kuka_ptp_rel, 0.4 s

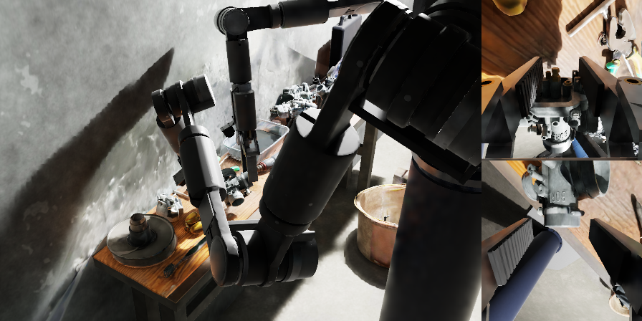R joints -27 104 24 -40 66 90 3, 426 44 81, -22 16 -96, 68 -68 -27, 56. L joints -110 -90 128 -95 -31 89 -98, 486 110 38, 5 -46 -89, 80 -52 31, 37. Camera -120 886 774, 47 -69 -55, -83 -56 0

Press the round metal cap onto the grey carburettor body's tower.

R: PTP_REL {A1 0.44, A2 -3.24, A3 -0.27, A4 -6.34, A5 1.50, A6 2.30, A7 2.86}
R: GRIP(58.1)
L: GRIP(0.0)
